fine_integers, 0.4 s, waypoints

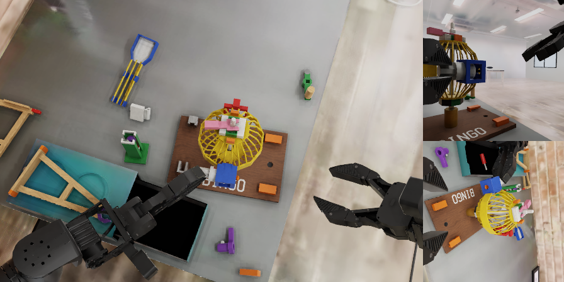R 352 -181 180, 44 69 -57, 84 -54 0, 61. L 388 69 141, 59 -81 -3, -2 2 -100, 18. Camera 154 42 1013, 33 0 -94, -1 -100 0
35226,-18080,18021,-21489,-11710,-11175,6055,38791,6872,14106,-6282,18892,-18398,1756

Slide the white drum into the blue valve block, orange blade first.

35227,-18082,18017,-21499,-11701,-11162,6096,38601,6304,14095,-6407,18881,-18390,0
